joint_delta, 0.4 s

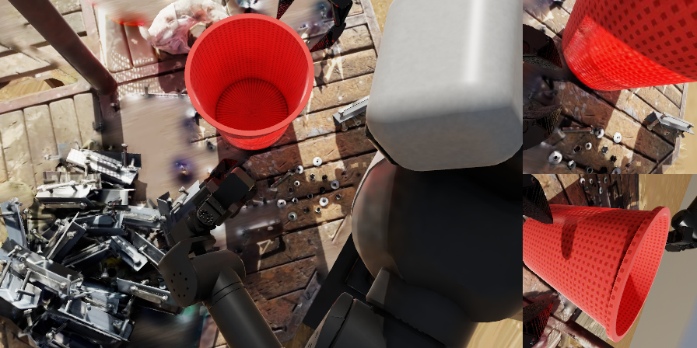R joints -13 -42 33 -44 -26 -63 67, 351 -244 167, 23 91 -33, 93 -12 34, 92. L joints 2 28 -25 -93 -27 -6 -63, 299 47 79, -2 -68 -73, -96 23 -19, 46. Camera 160 203 1162, 9 -16 -98, -86 -51 0

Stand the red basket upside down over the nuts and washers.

R500500500500500500500499 L412478521673618340491531
